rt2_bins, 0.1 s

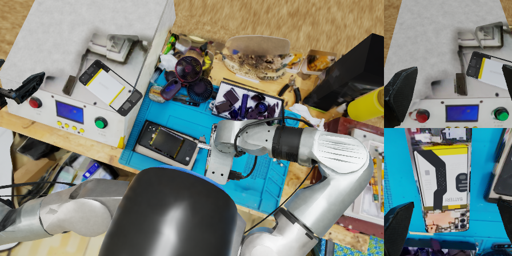R 174 -37 63, -7 1 -100, -10 99 2, 81. L 163 385 268, 85 0 -53, 0 -100 0, 82. Camera 88 7 702, 18 6 -98, 34 -94 0

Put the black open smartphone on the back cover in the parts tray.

0 128 129 128 128 128 126 0 128 128 128 128 128 128 0
